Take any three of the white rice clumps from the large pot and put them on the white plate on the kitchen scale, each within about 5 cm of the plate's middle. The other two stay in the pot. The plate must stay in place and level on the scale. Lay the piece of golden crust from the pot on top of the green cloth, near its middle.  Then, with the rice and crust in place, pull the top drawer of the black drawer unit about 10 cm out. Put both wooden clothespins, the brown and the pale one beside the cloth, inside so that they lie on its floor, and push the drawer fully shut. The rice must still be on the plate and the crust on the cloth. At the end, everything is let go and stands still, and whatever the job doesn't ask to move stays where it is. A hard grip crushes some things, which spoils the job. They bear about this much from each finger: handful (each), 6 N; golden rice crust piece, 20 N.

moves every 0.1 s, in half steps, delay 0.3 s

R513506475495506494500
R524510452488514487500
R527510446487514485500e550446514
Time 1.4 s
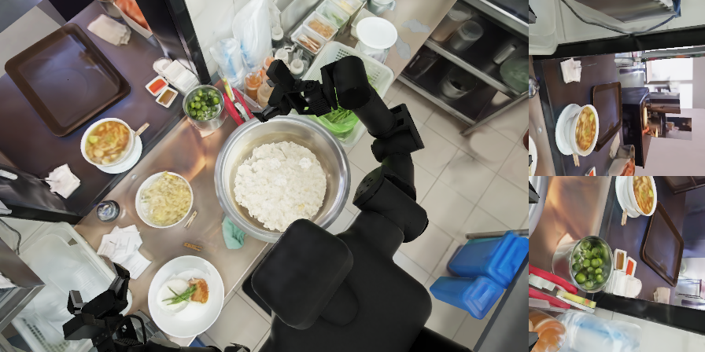C575 R493691364425557534540499592107e597690326 L387687238443525578581504558107e478719170

R530518447487514482500e562434512
R535526443487514479500
R532524440487514482500
R532520440487514482500
R531520438487512482500e531448508
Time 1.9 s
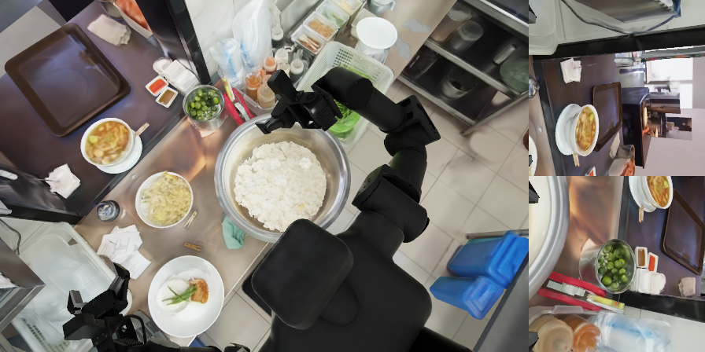C575 R500693351438570536553503585107e604682328 L387687238443525578581504558107e478719170

R531518438487512482500e529440509
R535518440488514481500
R532516440487514482500
R529516437485512484500e509452510
R529516439488512484500e509440513
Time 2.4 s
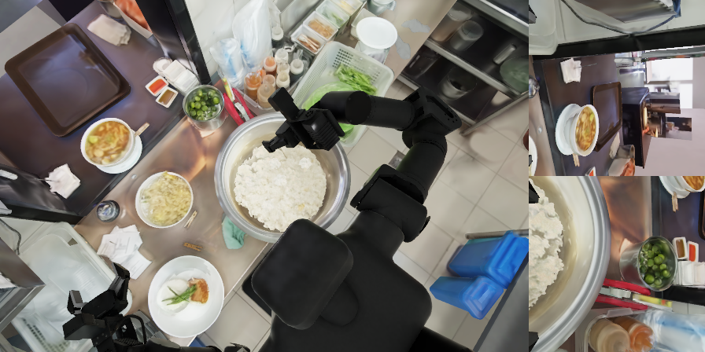C575 R508697337455582535565504576107e610671330 L387687238443525578581504558107e478719170

R533516441490514482500
R530514444488512484500
R526512451488508487500
R521508463492508491500e495446512
R511506479498504494500e497454508
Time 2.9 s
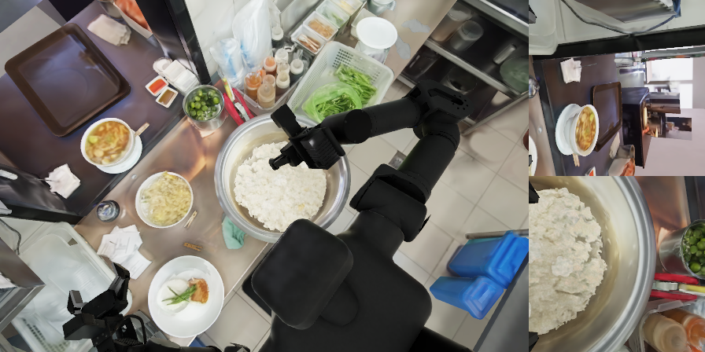C575 R515701321472592529575503566107e611660333 L387687238443525578581504558107e478719170

R513508481498502491500
R511504479495504494500
R510502481496504496500
R508504485
R507504486497502497500
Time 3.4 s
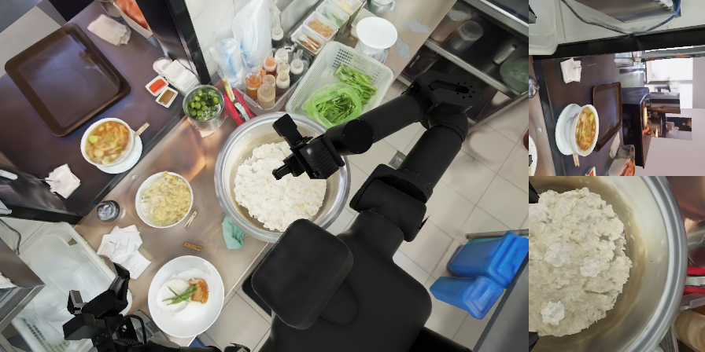C575 R519702315479594525579501561107e610651335 L387687238443525578581504558107e478719170

R507502486496504496500e491476505
R507502486
R507504486497502497500
R505504490
R502500496
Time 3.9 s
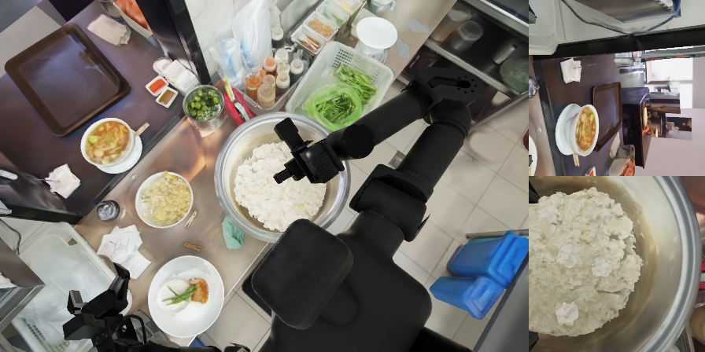C575 R520703312483596524581500559107e608647336 L387687238443525578581504558107e478719170

Re497490503
hold
hold
hold
hold
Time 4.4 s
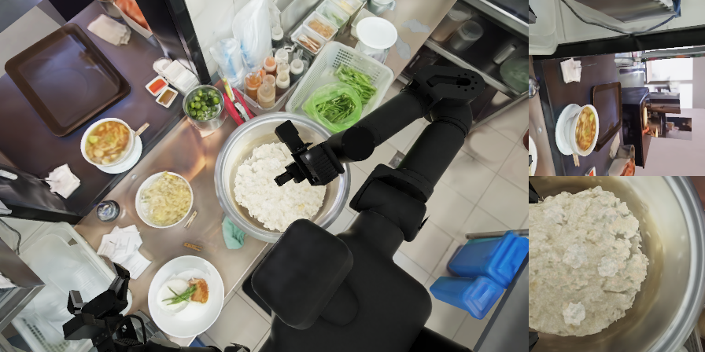C575 R521703311484596523581500558107e608645337 L387687238443525578581504558107e478719170

hold
hold
hold
hold
R496526498503500500485
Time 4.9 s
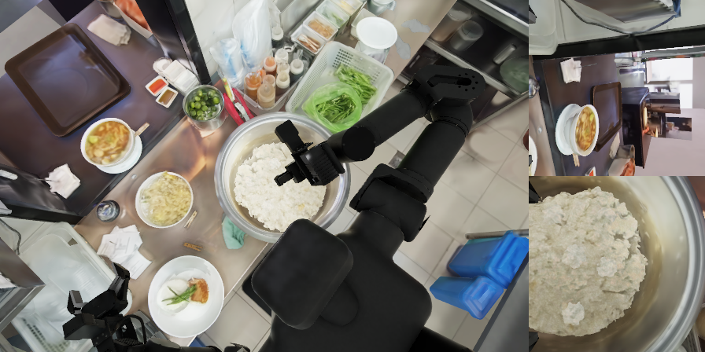C575 R521703311483596523581500558107e607643337 L387687238443525578581504558107e478719170

R490552495504500502485
R499568490503498497478
R502572487502498496486
R505546490500498494492e442468516
R505540488502498496487e445486516
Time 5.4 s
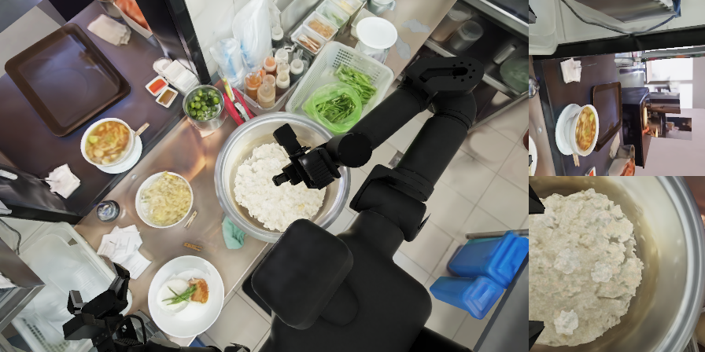C575 R518709311480595525582502557092e602636339 L387687238443525578581504558107e478719170

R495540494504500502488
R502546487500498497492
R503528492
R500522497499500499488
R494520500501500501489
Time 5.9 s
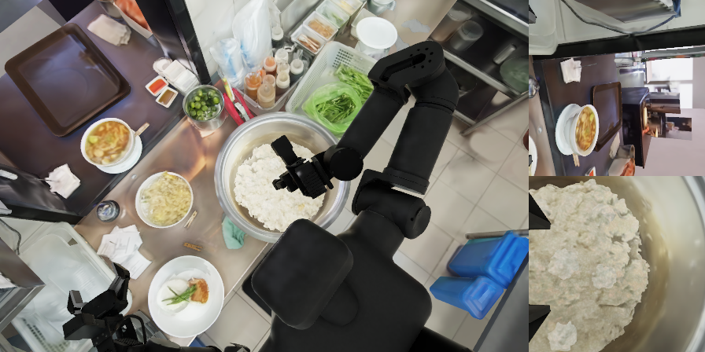C575 R517721309480594527581500558070e586630344 L387687238443525578581504558107e478719170

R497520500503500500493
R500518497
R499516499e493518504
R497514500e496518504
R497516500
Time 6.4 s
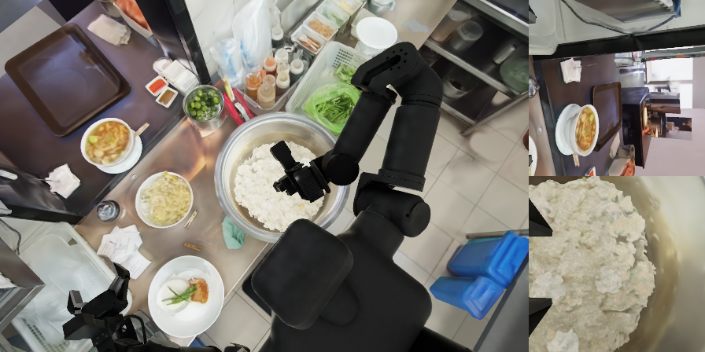C575 R517725308480594528581500558060e579632345 L387687238443525578581504558107e478719170

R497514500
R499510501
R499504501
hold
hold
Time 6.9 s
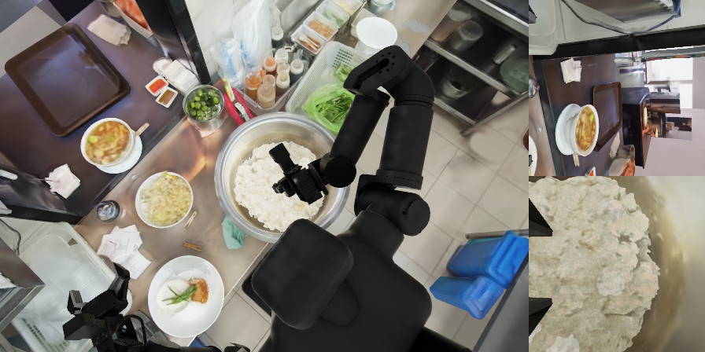C575 R516729307481594528581500558059e579635346 L387687238443525578581504558107e478719170

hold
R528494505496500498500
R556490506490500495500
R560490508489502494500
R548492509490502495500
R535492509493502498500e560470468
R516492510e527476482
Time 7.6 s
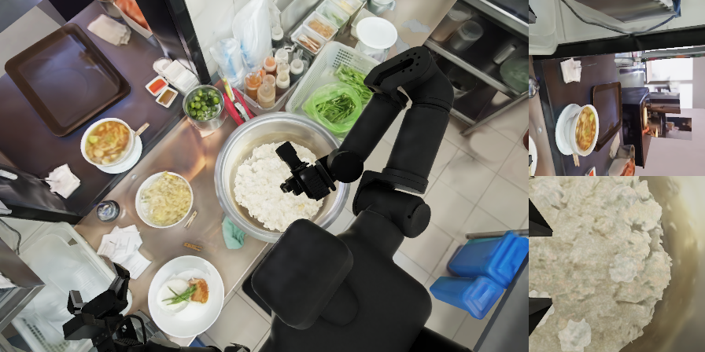C575 R526729308485596522581499559059e591634343 L387687238443525578581504558107e478719170

R515496508499502499500
R521502500
R524502503497500497500
R520502501
R517502504497500497500e508486491
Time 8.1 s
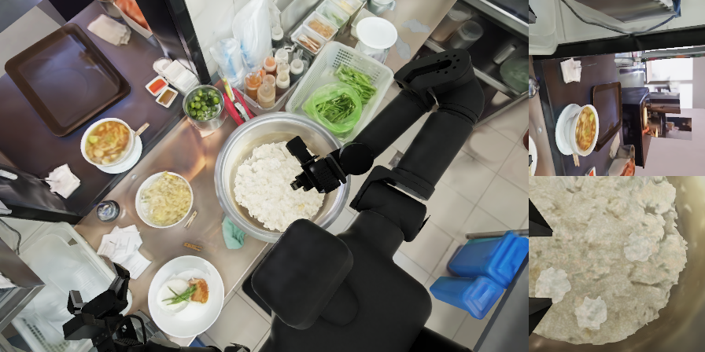C575 R532728309487598518581500558059e602629337 L387687238443525578581504558107e478719170

R514502501e512494492
R511502504
R513502502499500499500
R511502501
R506500500
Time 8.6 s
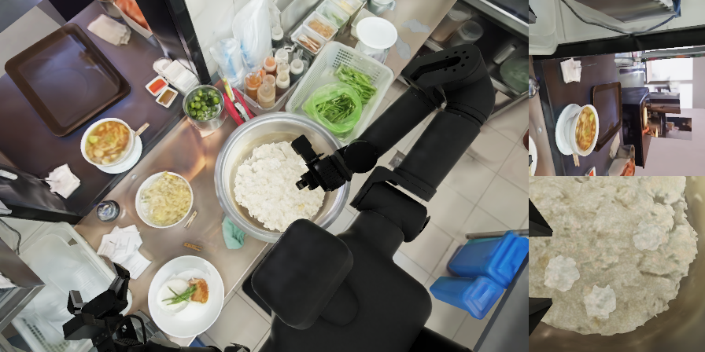C575 R537729309489598515581500558059e603623335 L387687238443525578581504558107e478719170

hold
hold
hold
R499524501
R497548505
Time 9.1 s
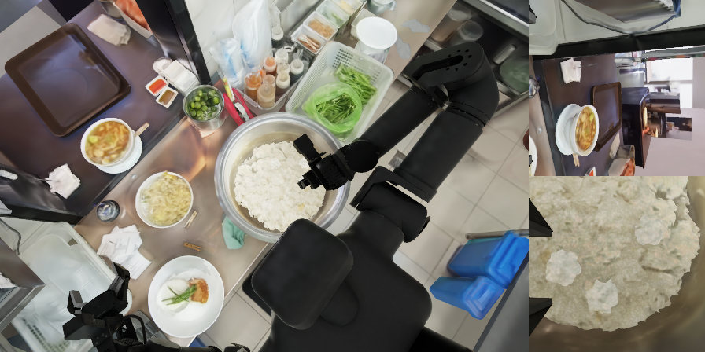C575 R538729310489598515581500558059e603624335 L387687238443525578581504558107e478719170

R500560506497502497495
R500560506497502497495
R497548503497500500495
R499536501
R500518503500502500495
R500506503500502500495
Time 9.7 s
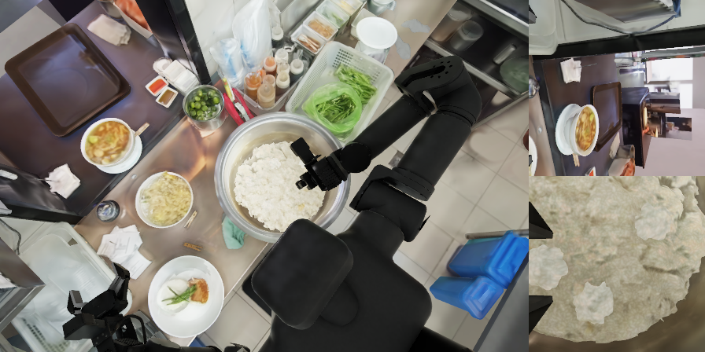C575 R537742311490598514581500559054e606637337 L387687238443525578581504558107e478719170

R499502501500500500495
R500502500500500500495e506508498
R500500500500500500495
R500500503500500500495
R501500501500500500495
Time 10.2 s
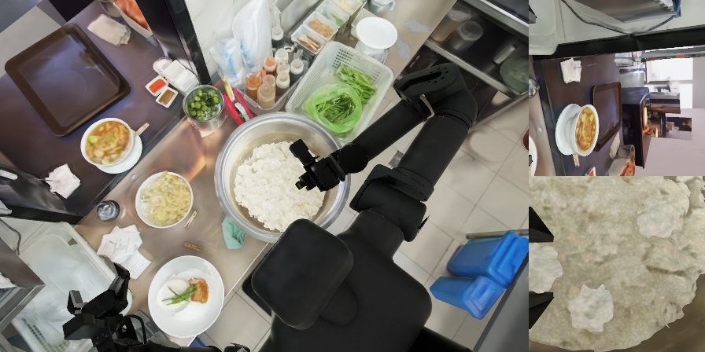C575 R537744311490599514581500558047e607642337 L387687238443525578581504558107e478719170

R500500500500500500495
R500500500500500500495
R500500500500500500495
R500500500500500500495
R500500500500500500495
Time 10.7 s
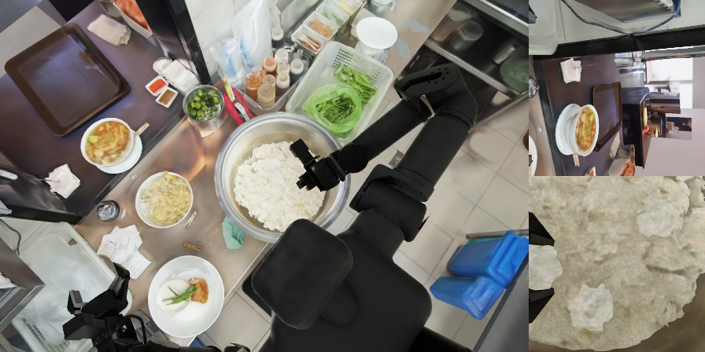C575 R537744312490598514581500558039e608642337 L387687238443525578581504558107e478719170

R500500500500500500495
hold
hold
hold
hold
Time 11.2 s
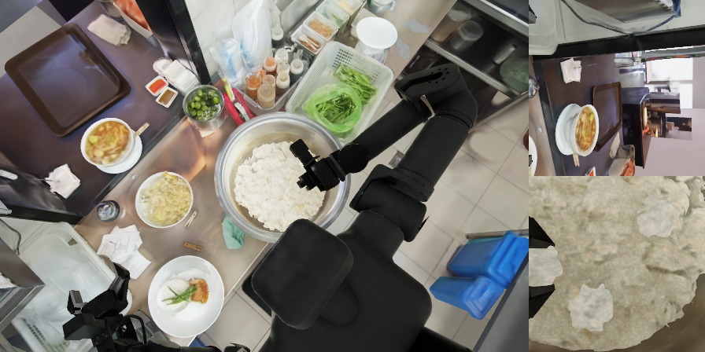C575 R537744312490598514581500558033e607638336 L387687238443525578581504558107e478719170

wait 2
R500458503
R501414504
R497392518
R497392530506498500500
R495392539507498502500
R492392545507498505500e541410405
R491434535507500505500e533462444
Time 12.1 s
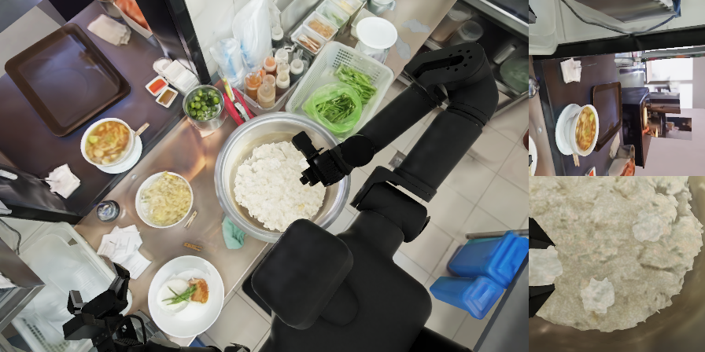C575 R538726313491599511582500558033e604617331 L387687238443525578581504558107e478719170

R487474522507502505500
R499498501
hold
hold
hold
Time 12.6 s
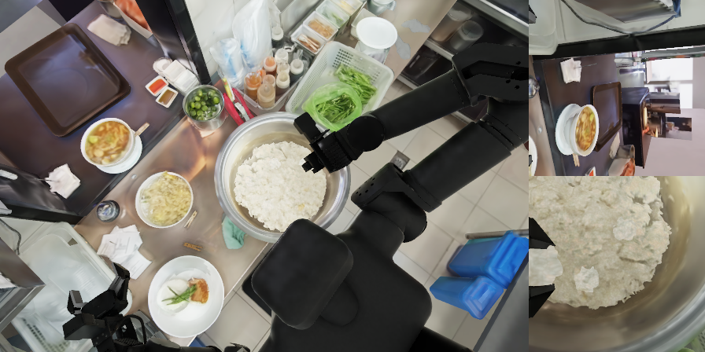C575 R537712318490598514581500558033e608602318 L387687238443525578581504558107e478719170

R516496524506504500500
R530494549513508502500
R539494562515512502500
R540494563514514504500
R540492563513514502500e524492463
R541492562514514501500e525498468
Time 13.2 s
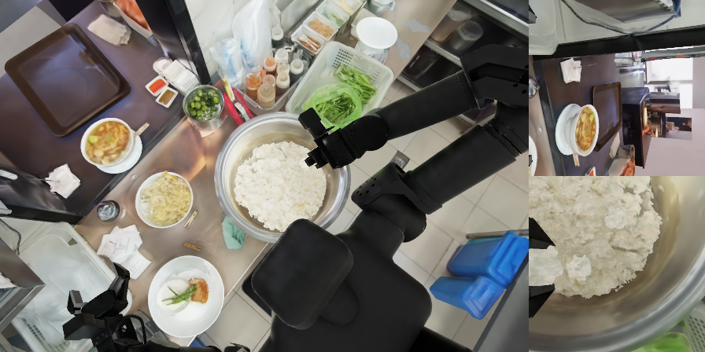C575 R541712325489597521584498555033e610599313 L387687238443525578581504558107e478719170

R539492562514514504500
R539494562514514504500
R541494562515512502500
R542494559514512504500
R542494559513514502500
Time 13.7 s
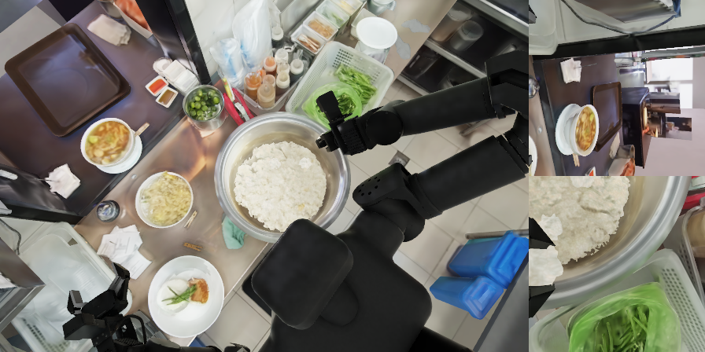C575 R550710340489594533589494546033e614596306 L387687238443525578581504558107e478719170

R540494561513514502500e519512488
R540494561514512504500e522514491
R537492560514512504500
R539494559514514504500
R540494561514512504500
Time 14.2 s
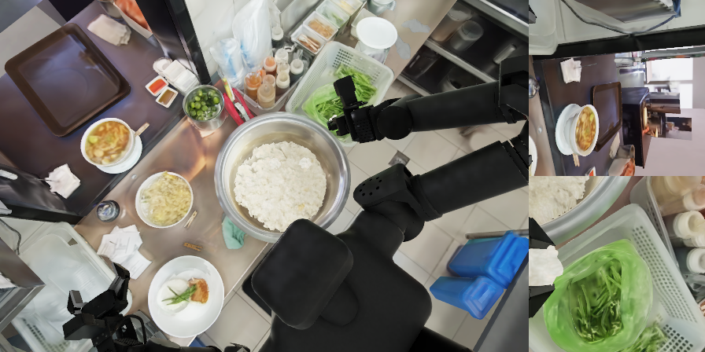C575 R561709356491588547593492535033e617596302 L387687238443525578581504558107e478719170

R540496558513512502500
R540494561513512502500
R539494559514512504500
R542494559514512504500
R540496558513512502500
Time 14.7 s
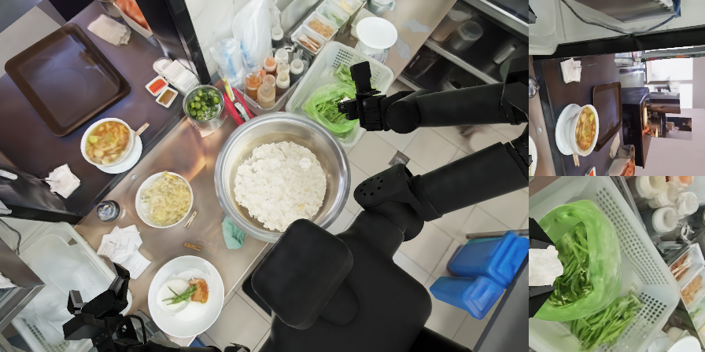C575 R570707372494581558597491524033e619599302 L387687238443525578581504558107e478719170

R539494559513512502500
R539494559514512504500
R539494559515512502500e515526511
R540496558514512504500
R539496559514512504500
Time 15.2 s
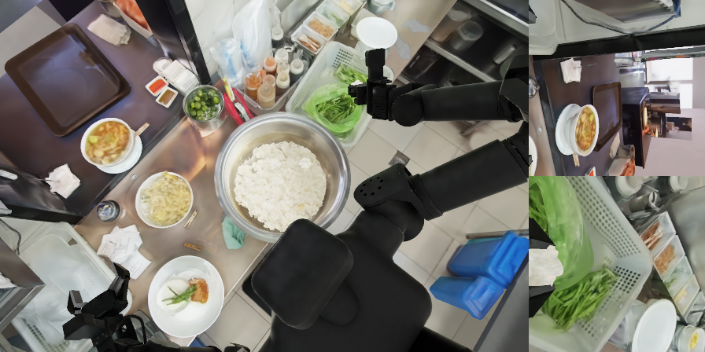C575 R580705387498573568599491512033e621603305 L387687238443525578581504558107e478719170

R542494559513512502500
R540496558513512502500
R539494559514512504500
R538496558514512504500
R539494559514512504500
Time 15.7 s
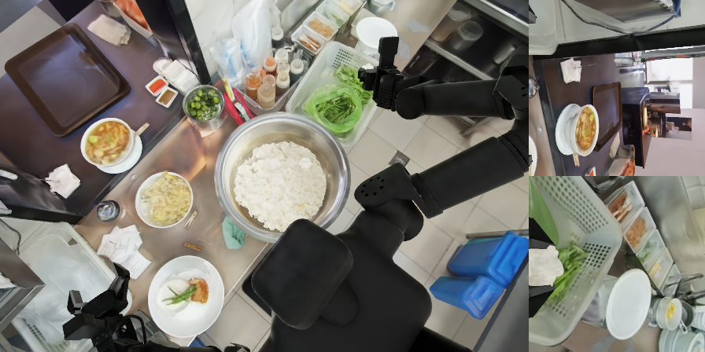C575 R590704402504564577600493501033e623609309 L387687238443525578581504558107e478719170

R539494559514512504500
R525496534508506501500
R521498530506506500500
R525496537507508502500
R525496537510508502500
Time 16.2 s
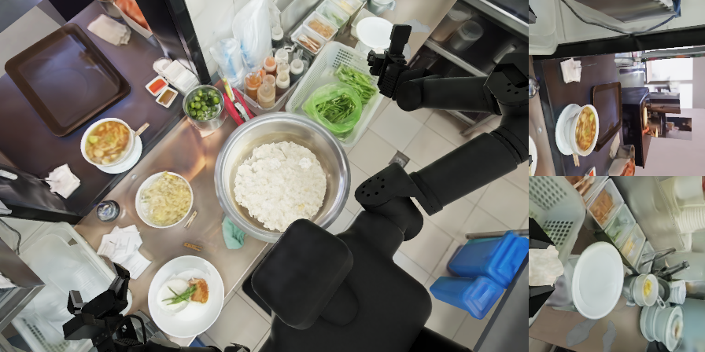C575 R598702416510555583600496491033e624615314 L387687238443525578581504558107e478719170

R513496521507504502500
R512500516504502502500
R514498519504504502500
R514498519
R510498515503504500500
